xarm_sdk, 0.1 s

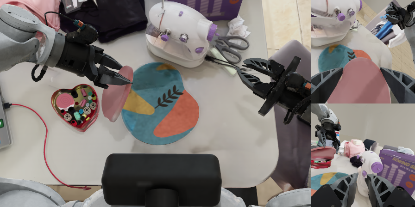R 371 -172 176, 57 81 -8, 81 -56 16, 19. L 364 108 156, -3 -78 -62, -79 -36 50, 68. Camera -7 -17 886, 38 6 -92, 3 -100 -5
right.set_servo_cartesian([371.3, -171.9, 175.5, 114.9, -79.5, 120.3])
right.set_gripper_position(200)
left.set_servo_cartesian([364.2, 108.4, 156.4, 141.3, -37.4, -39.5])
left.set_gripper_position(730)

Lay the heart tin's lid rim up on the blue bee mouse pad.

right.set_servo_cartesian([353.5, -143.4, 169.8, 102.6, -77.6, 140.8])
right.set_gripper_position(192)
left.set_servo_cartesian([367.6, 84.2, 166.5, 129.9, -41.1, -30.8])
left.set_gripper_position(671)
